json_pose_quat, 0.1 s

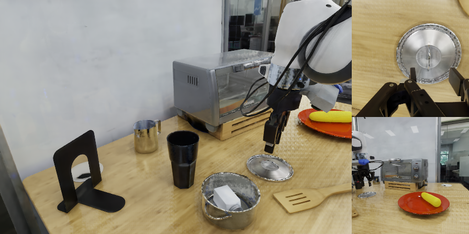R 548 31 75, 6 -3 -100, -22 97 -4, 50. Camera 299 560 396, 71 -58 -41, -64 -77 -2
{"arm": {"position": [0.548, 0.031, 0.075], "rotation": [0.027, -0.113, 0.993, -0.018], "gripper": 0.050}}

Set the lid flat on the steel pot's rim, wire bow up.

{"arm": {"position": [0.546, 0.034, 0.066], "rotation": [0.005, -0.139, 0.990, 0.000]}}
